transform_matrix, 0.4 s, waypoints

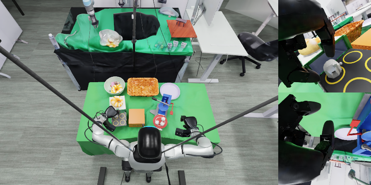R 240 -280 193, 25 8 -96, 91 32 27, 27, tips -3 70 125, 2 104 125, -40 49 63. L 316 255 128, 30 0 -95, -42 90 -13, 41, tips -14 -61 124, -14 -112 123, -51 -47 58. Camera -164 47 1265, 53 1 -85, 3 -100 1
right matrix: -0.332 0.908 0.254 0.240 0.943 0.323 0.081 -0.280 -0.008 0.267 -0.964 0.193; gripper: 0.027; thumb: -0.003 0.070 0.125; index: 0.002 0.104 0.125; middle: -0.040 0.049 0.063
left matrix: -0.857 -0.421 0.297 0.316 -0.441 0.897 -0.001 0.255 -0.266 -0.131 -0.955 0.128; gripper: 0.041; thumb: -0.014 -0.061 0.124; index: -0.014 -0.112 0.123; middle: -0.051 -0.047 0.058

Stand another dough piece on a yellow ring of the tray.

right matrix: -0.333 0.908 0.254 0.240 0.943 0.323 0.081 -0.280 -0.008 0.267 -0.964 0.193; gripper: 0.032
left matrix: -0.948 -0.176 0.266 0.312 -0.215 0.968 -0.127 0.193 -0.235 -0.178 -0.955 0.164; gripper: 0.048; thumb: -0.014 -0.062 0.124
